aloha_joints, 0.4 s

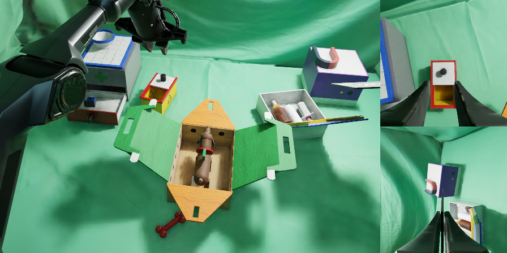R joints -7 71 -47 6 11 73, 375 -329 238, 85 -6 -52, -53 -12 -84, 3. L joints -17 132 -138 4 70 -4, 554 145 169, 47 -11 -88, -22 -98 0, 30. Camera -130 16 575, 72 5 -69, 10 -99 4
[-0.293, 2.308, -2.402, 0.078, 1.213, -0.071, 0.30, -0.123, 1.241, -0.822, 0.112, 0.199, 1.267, 0.03]

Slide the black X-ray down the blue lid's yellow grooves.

[-0.293, 2.308, -2.402, 0.078, 1.213, -0.071, 0.30, -0.161, 1.033, -0.851, 0.299, 0.699, 1.021, 0.00]
